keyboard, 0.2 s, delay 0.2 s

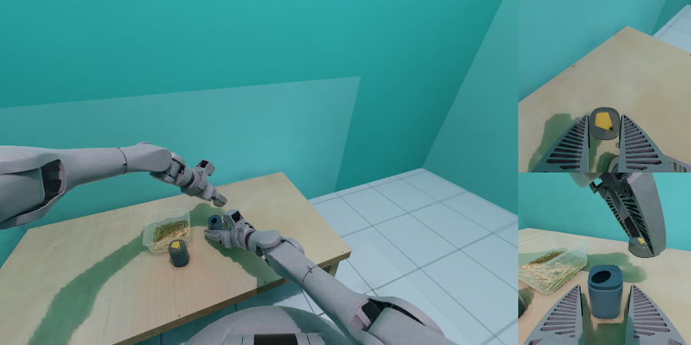R -186 650 600, -64 43 63, 70 0 71, 82. L -180 582 689, 26 81 52, 89 0 -45, 52. Base. Camera 685, -1 54 84, 100 1 0

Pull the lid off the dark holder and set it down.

R> d8 r5 s8 L> d1 f18 w2 x6
